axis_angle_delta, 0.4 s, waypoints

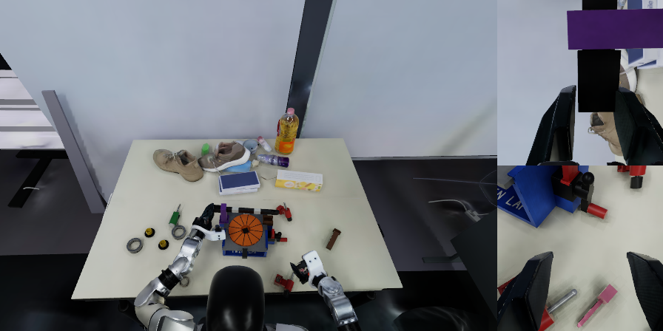R 265 -201 91, 71 46 -53, 55 -84 1, 56. L 410 126 161, 96 -28 -1, -1 1 -100, 26. Camera -84 -17 987, 66 2 -75, 7 -100 3

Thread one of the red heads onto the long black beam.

right position: -3.2 1.5 -2.4; rotation: -0.14 0.16 0.98 18.5; gripper: 5.7
left position: 0.0 0.3 0.0; rotation: -0.03 0.10 0.99 0.9; gripper: 0.0
